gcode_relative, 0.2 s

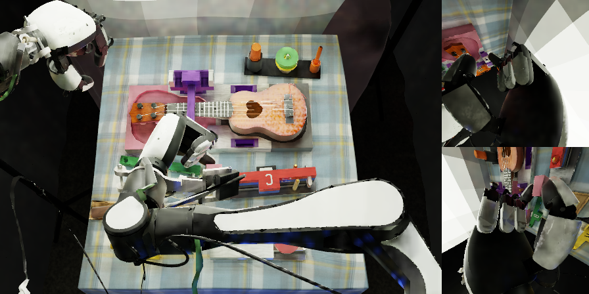R 387 31 111, -7 -36 -93, -98 -14 13, 13, tips 41 94 68, 45 59 79, 26 79 3, 39 82 -12, 57 74 -22. L 569 244 123, -21 -45 -87, 91 -42 0, 25, tips 23 -99 80, 24 -51 84, 19 -76 14, 35 -76 4, 52 -75 -7. Camera 151 -9 869, 34 3 -94, 1 -100 -3

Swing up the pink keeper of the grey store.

T1 G91 G1 X-0.5 Y1.4 Z0.4 A-2.4 B-0.5 C-0.2 S45.1
T1 M100 (thumb) 0.0 2.0 0.6
T1 M100 (index) 0.1 -1.7 0.7
T2 G91 G1 X0.0 Y0.0 Z0.0 A0.0 B0.0 C0.0 S31.4
